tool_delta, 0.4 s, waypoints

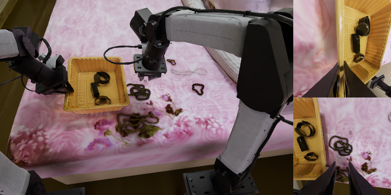R 24 447 432, -15 97 21, 98 12 15, 30. L -242 482 386, 36 90 24, 89 -40 20, 11. Camera 561, 5 79 61, 100 -7 0

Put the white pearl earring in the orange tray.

R488593509492496520499 L500500500500500500496
